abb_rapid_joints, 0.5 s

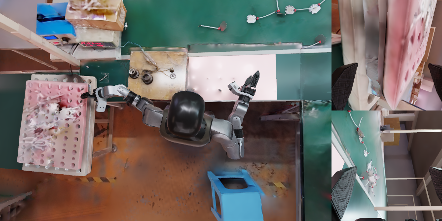R joints 20 -29 -2 -43 -61 26 8, 268 -263 165, 98 -22 -1, 1 -4 100, 82. L joints -23 23 71 4 -69 -36 54, 42 535 100, -25 84 -48, -13 46 88, 82. Camera -1 -5 1076, 5 12 -99, 17 -98 -11
T_ROB_R: MoveAbsJ [20.1,-29.4,-1.6,-42.8,-61.2,26.5,7.8], vmax, fine, tool0;
T_ROB_R: g_MoveTo 82.1;
T_ROB_L: MoveAbsJ [-23.2,23.4,70.7,3.9,-69.3,-35.6,54.2], vmax, fine, tool0;
T_ROB_L: g_MoveTo 81.6;

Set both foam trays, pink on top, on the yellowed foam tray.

T_ROB_R: g_MoveTo 81.9;
T_ROB_L: MoveAbsJ [-23.3,16.9,66.7,-9.5,-60.9,-36.0,65.7], vmax, fine, tool0;
T_ROB_L: g_MoveTo 82.2;
